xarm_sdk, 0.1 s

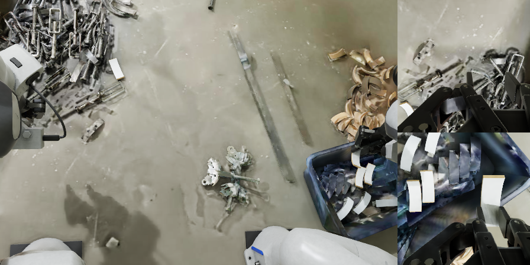R 259 -492 173, -14 15 -98, 36 93 10, 22. L 335 337 202, 0 0 -100, 0 100 0, 44. Camera 111 122 1046, 21 -20 -96, -5 -98 20
right.set_servo_cartesian([259.3, -492.5, 173.4, 174.4, -10.6, 159.8])
right.set_gripper_position(218)
left.set_servo_cartesian([334.6, 337.4, 202.2, 180.0, 0.2, 179.9])
left.set_gripper_position(423)

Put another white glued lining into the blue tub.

right.set_servo_cartesian([213.8, -540.4, 149.5, 174.5, -9.9, 160.6])
right.set_gripper_position(0)
left.set_servo_cartesian([334.4, 337.3, 202.2, 180.0, 0.1, 180.0])
left.set_gripper_position(418)
